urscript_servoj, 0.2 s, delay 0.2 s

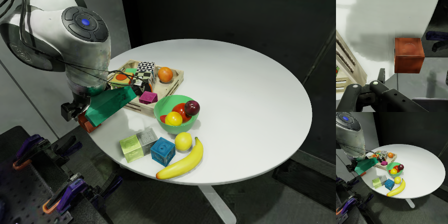R joints -6 8 1 -155 60 144 -148, 361 41 101, 0 50 -87, -100 2 1, 87. Camera 199 -431 489, 55 46 -69, 61 -79 -4
servoj([-0.1015, 0.1433, 0.0108, -2.7008, 1.0416, 2.5180, -2.5871])
rq_move(1)

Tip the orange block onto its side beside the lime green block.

servoj([-0.0877, 0.2238, 0.0463, -2.6706, 1.1455, 2.5637, -2.6583])
